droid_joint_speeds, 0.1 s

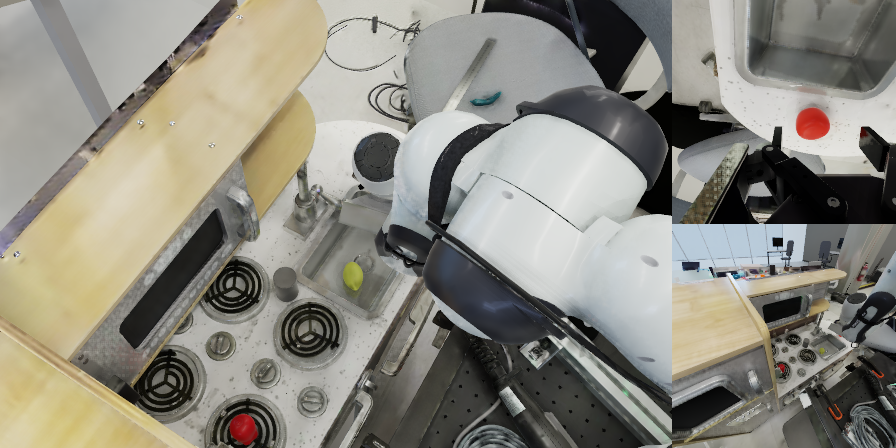R joints 10 59 -32 -112 -10 177 80, 574 -292 85, 11 -46 -88, 97 24 0, 72. Camera 306 308 1054, 28 -42 -86, -83 -56 0

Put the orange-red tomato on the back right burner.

[0.01, 0.02, -0.05, 0.01, -0.02, 0.04, -0.01, 0.17]
